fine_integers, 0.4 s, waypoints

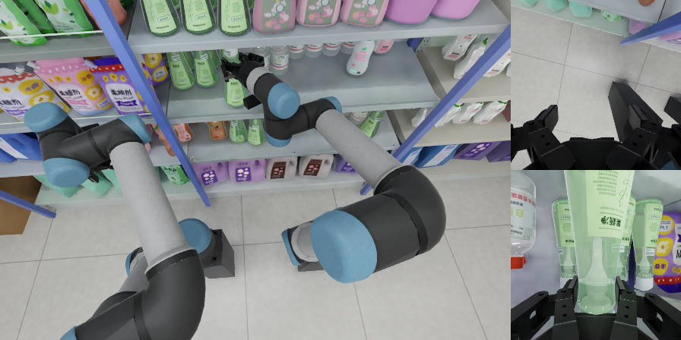R 472 76 480, 86 46 -23, -46 89 1, 41. L 189 490 301, -2 0 -100, 25 -97 -1, 85. Camera -199 38 1029, 45 -1 -89, -7 -100 -2
47176,7622,48013,-4253,17651,3562,4068,18890,49001,30125,-31125,-3917,360,8495

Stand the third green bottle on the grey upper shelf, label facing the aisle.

47244,7536,47829,-4298,17630,3572,6663,18908,49009,30144,-31118,-3922,339,8494
